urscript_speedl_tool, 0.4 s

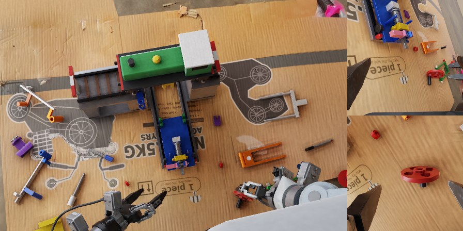R 210 1139 89, -36 92 13, 85 38 -37, 83. L -51 1093 99, 64 44 62, 64 -76 -13, 101. Camera 1206, 0 96 27, 100 0 0

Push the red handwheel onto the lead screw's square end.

speedl(in_tool([0.000, 0.028, -0.003, 0.34, 0.01, 0.01]), a=5) # right
rq_move(48) # right
speedl(in_tool([0.000, 0.000, 0.000, 0.00, 0.00, 0.00]), a=5) # left
rq_move(0) # left
